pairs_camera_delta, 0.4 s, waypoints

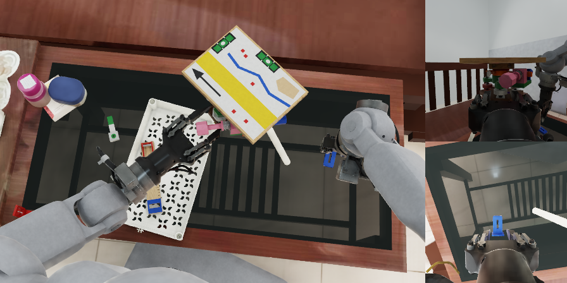R 303 27 1187, 4 14 99, -97 -23 7, 41. L 9 -53 987, 77 -62 18, 64 73 -22, 48. Camera 1193, 0 -29 -96

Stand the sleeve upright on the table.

R: position x=+2 y=+5 z=+34 rotation rx=+0.0 ry=+0.0 rz=-0.1 grip=+1 | L: position x=+0 y=+0 z=+0 rotation rx=+0.0 ry=+0.0 rz=+0.0
